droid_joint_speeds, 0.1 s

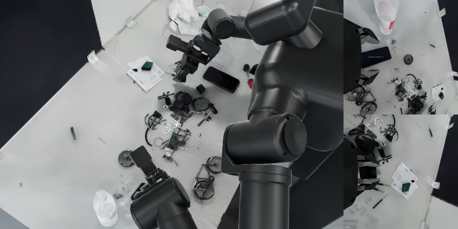R joints -3 -36 16 -116 -59 69 -27, 396 -209 72, 47 16 -87, 33 -95 0, 37. L joints 45 64 15 -140 70 52 24, 251 278 114, 40 -18 -90, -42 -91 0, 80. Camera 28 559 1071, 25 -49 -84, -89 -46 0

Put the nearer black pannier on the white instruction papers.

[-0.42, 0.18, 0.17, 0.38, 0.09, 0.13, 0.07, 0.71, 0.00, 0.00, 0.00, 0.00, 0.00, 0.00, 0.00, 0.25]
